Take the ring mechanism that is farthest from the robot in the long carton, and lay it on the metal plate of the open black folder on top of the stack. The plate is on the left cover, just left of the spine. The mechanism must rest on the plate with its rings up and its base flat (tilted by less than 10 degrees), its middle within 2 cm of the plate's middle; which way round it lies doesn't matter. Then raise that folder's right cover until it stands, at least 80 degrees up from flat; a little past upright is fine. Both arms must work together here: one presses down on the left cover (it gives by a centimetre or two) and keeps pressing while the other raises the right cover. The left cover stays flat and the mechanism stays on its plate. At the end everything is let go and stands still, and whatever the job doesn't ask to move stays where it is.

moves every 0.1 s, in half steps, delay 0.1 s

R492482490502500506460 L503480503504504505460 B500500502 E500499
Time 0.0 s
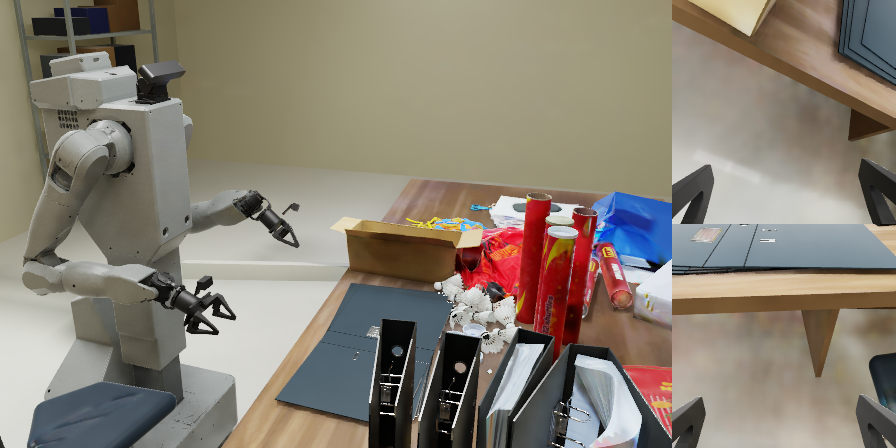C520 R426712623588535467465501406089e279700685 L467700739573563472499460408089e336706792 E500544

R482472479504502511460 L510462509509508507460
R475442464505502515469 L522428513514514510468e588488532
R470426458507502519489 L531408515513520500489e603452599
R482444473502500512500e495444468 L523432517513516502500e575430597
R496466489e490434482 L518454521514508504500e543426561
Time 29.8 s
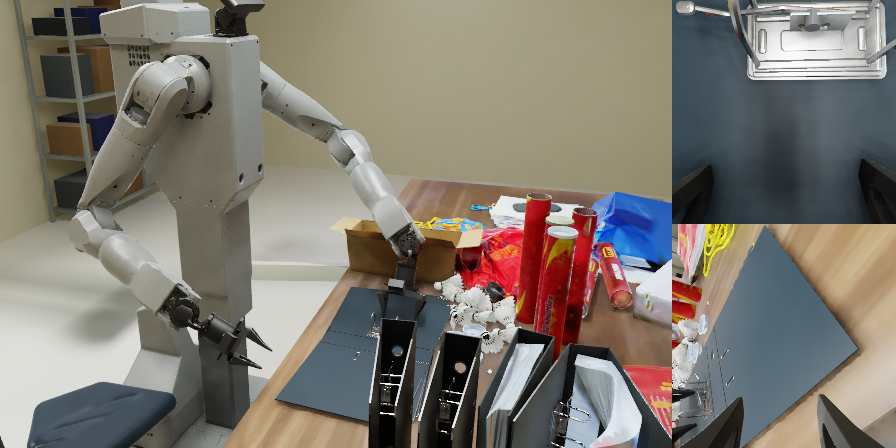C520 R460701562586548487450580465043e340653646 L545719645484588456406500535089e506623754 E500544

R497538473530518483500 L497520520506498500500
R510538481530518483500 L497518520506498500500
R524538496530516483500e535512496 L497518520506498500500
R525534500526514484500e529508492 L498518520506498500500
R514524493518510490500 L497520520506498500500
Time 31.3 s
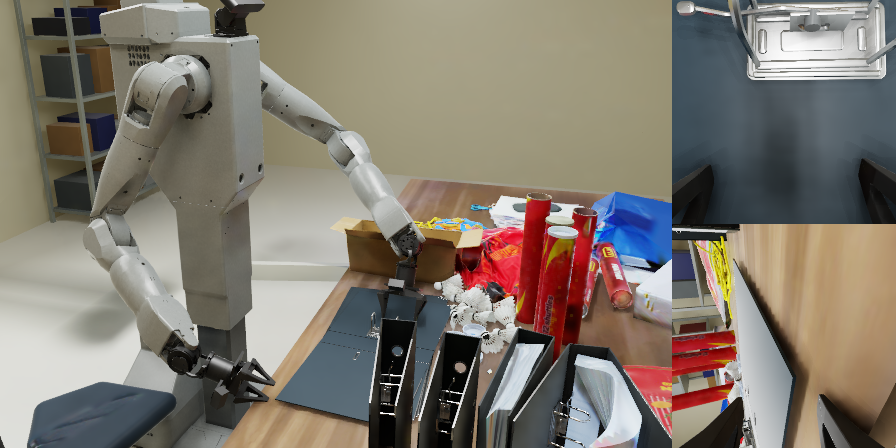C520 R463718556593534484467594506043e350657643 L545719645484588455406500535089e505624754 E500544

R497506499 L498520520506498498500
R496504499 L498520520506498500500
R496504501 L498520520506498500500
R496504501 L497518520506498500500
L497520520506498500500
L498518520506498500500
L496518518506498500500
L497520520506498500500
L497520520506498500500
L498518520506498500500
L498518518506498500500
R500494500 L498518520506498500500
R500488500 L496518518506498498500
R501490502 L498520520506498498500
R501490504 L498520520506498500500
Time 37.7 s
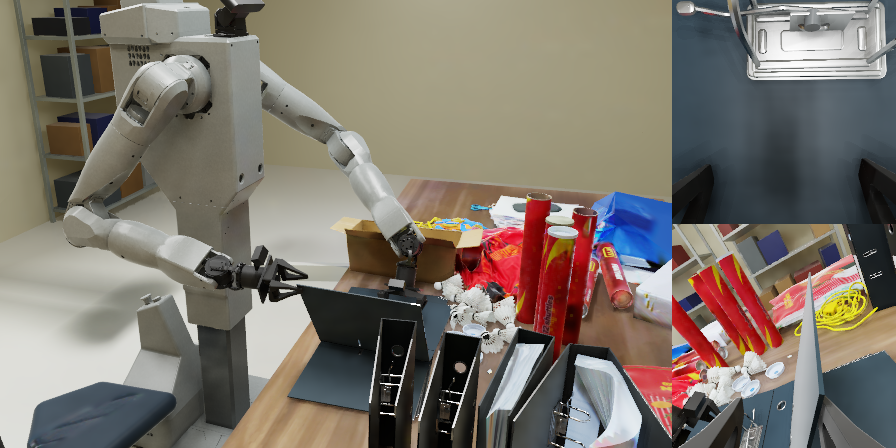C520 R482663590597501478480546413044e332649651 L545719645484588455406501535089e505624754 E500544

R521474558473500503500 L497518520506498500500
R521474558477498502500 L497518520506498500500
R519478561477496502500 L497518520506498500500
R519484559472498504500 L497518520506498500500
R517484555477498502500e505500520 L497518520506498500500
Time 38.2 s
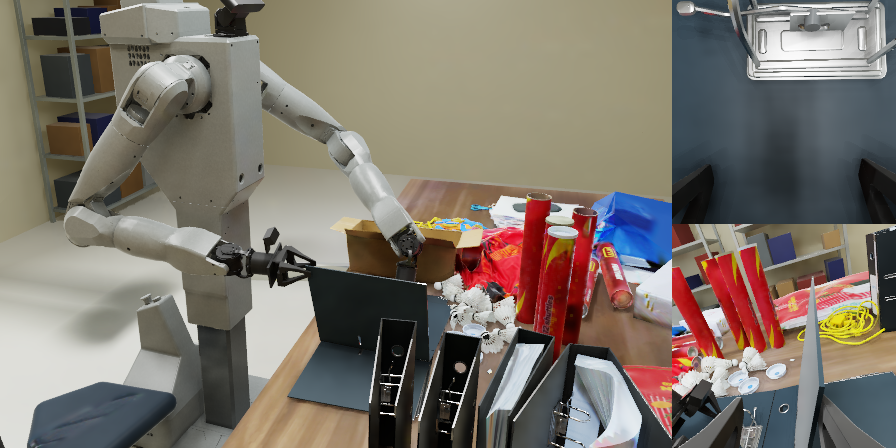C520 R487659603597500478479525406044e332649653 L545719645484588455406501535089e505624754 E500544

R517486549482498502500e507500521 L495520521506498500500
R515490541484500502500 L497518520506498500500
R515490543485498501500 L497518520506498500500
R512492534487498500500 L495518521506498500500
R511492524489500500500 L495518521506498500500
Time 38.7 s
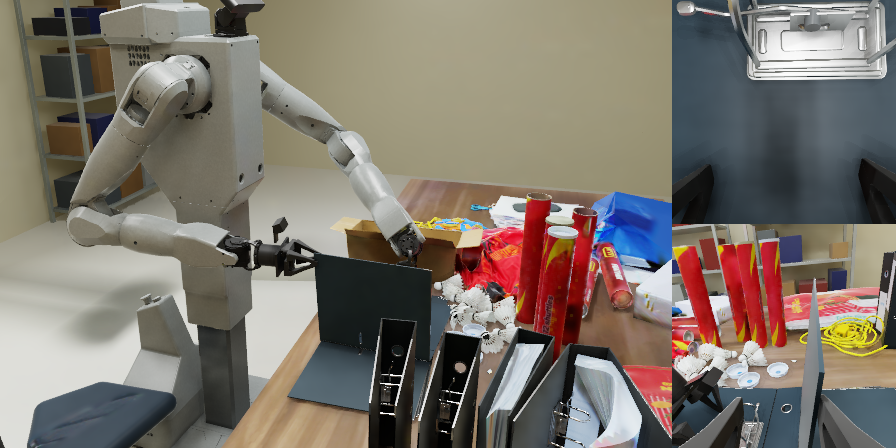C520 R490658614598499479479509403044e332649656 L545719645484588455406501535089e505624754 E500544

R509492520491500499500 L497518520506498500500
R509492520493500498500 L497518520506498500500
R509494518494500500500 L497518520
R508494516494498500500 L497520520506498500500
R508494516494498500500 L497518520
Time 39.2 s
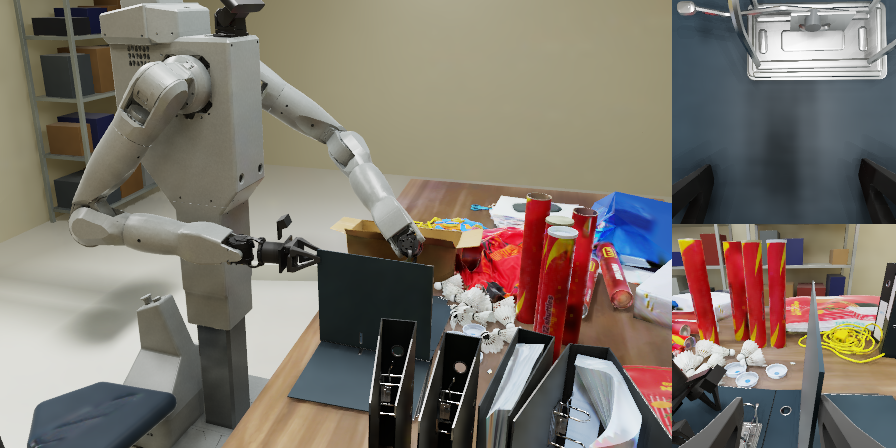C520 R491658618598498478478502402044e333649657 L545719645484588455406501534089e505624754 E500544

R507494513 L497518520
R505494509 L497518520
R503494503 L497518520
R503494503 L497518520
R503494503 L497518520
R501496502 L497518520
L497518520
L497518520506498500500
L497518520
L497518520506498500500
L497518520
L497518520
L497518520506498500500
L497518520506498500500
R483498506500500500528 L498510513506498500500
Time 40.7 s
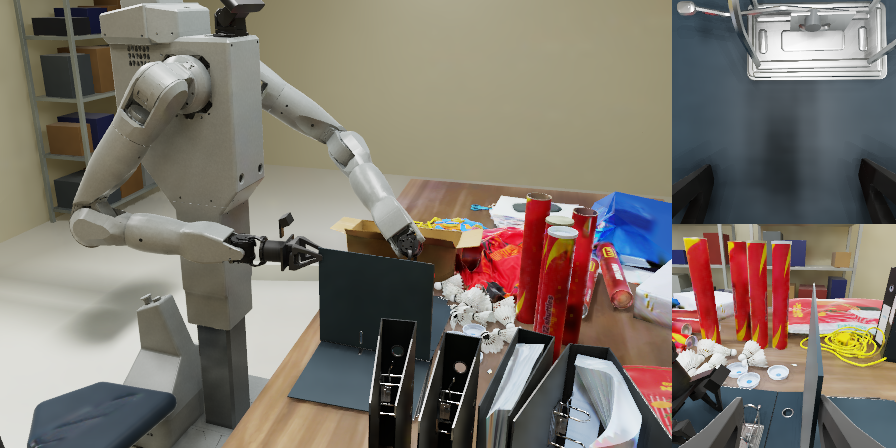C520 R492658620598498479479500402044e333649658 L545719645484588455406501534089e505624754 E500544

R465498510500500500528 L500500506506498500500
R443498514500502500517 L499486504
R429504516 L501474502
R443504512 L503454503
R463502504 L511440500
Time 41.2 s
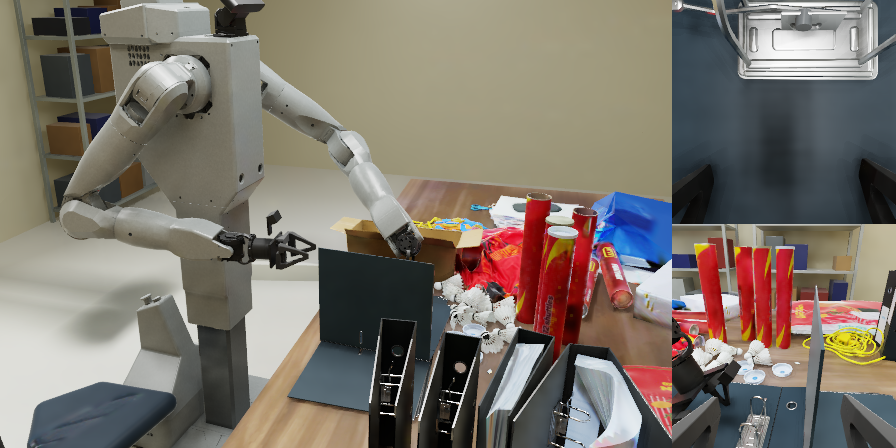C520 R483657624598497480480500402071e326645660 L543719646484590459406498534089e506623755 E500544

R479500501 L513438500
R485492499 L520442497
R489496498 L520452495
R490498497 L514462497
R496498495 L511466496
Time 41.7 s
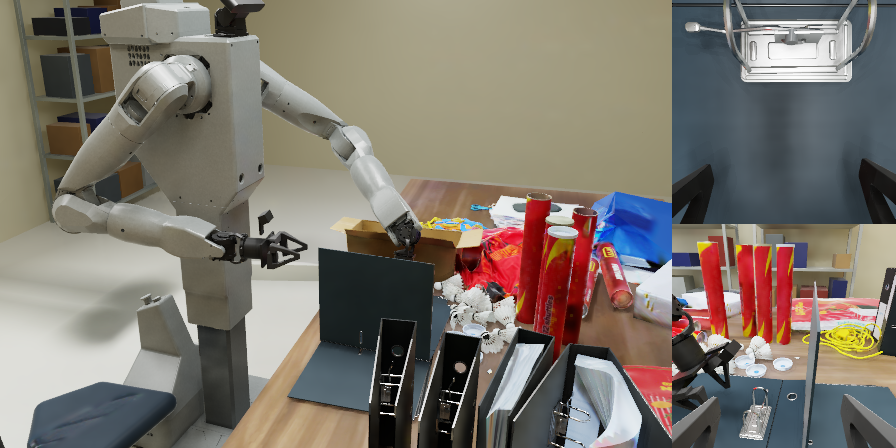C520 R479658625598497479479500402071e321641662 L543711647484590459406499534089e508621759 E500544

R499496496 L512466498
R499496496 L513464495
R499496496 L513464495
R499496496e495496487 L513466495
R499498496e495496487 L511468496
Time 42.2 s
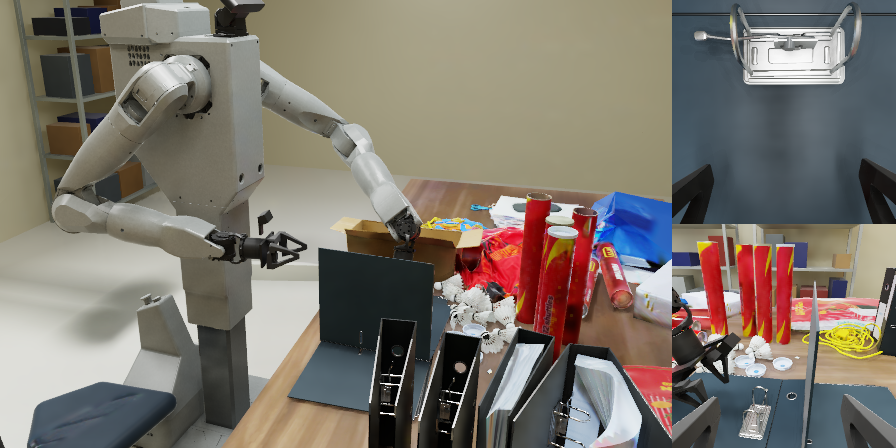C520 R478657625598497479479500402071e321641661 L542707647484590460406498534089e509619761 E500544

L512474498
L511478496
L511482496
L511482496
L511482496
L511482496
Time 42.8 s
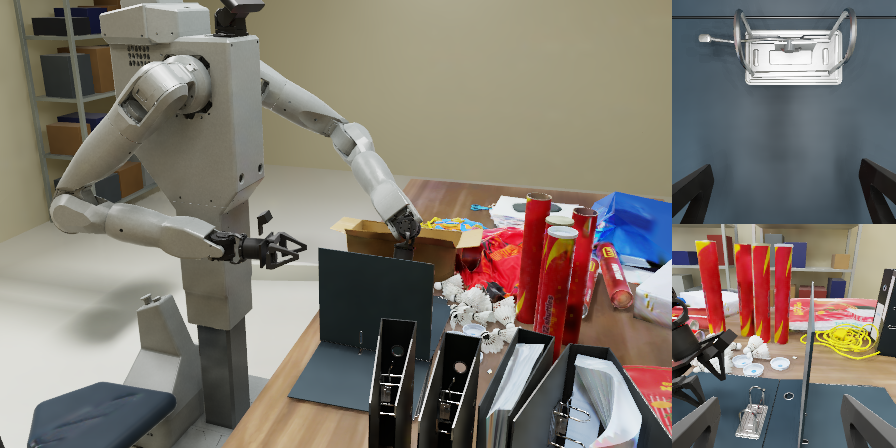C520 R478657624598497479479499402071e320641660 L543706647484590460406499534089e509619761 E500544

L509484497
L506490498
L502494499
hold
hold
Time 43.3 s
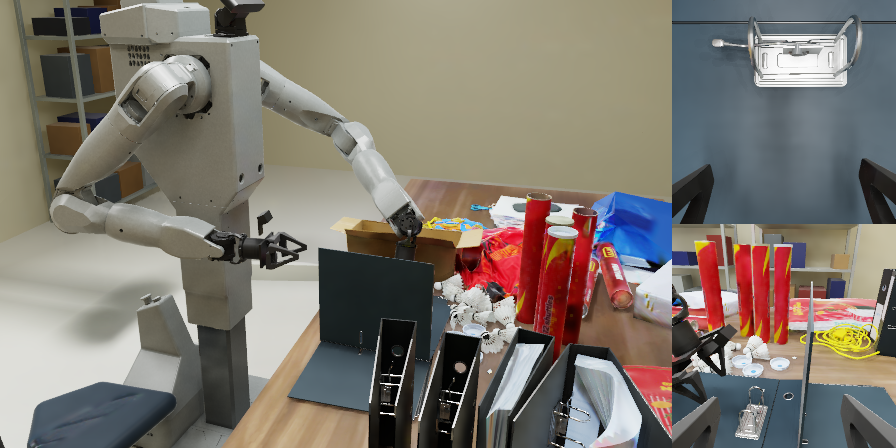C520 R478657624598497479479499402071e320641660 L544704646485590459406499534089e510618761 E500544

hold
hold
hold
hold
hold
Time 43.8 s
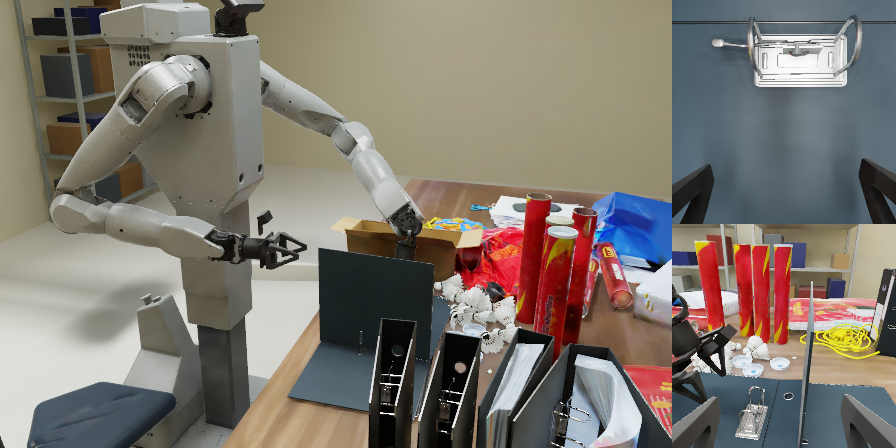C520 R478657624598497479479499402071e320641660 L544704646485590459406499534089e510618761 E500544

hold
hold
hold
hold
hold
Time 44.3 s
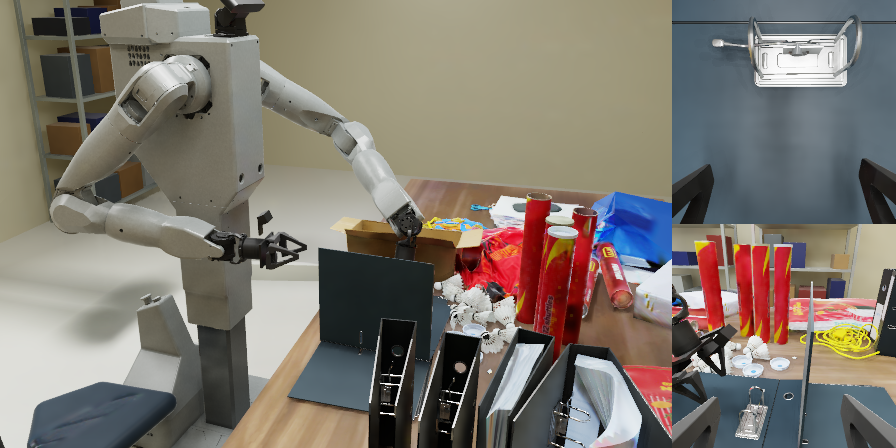C520 R478657624598497479479499402071e320641660 L544704646485590459406499534089e510618761 E500544

done
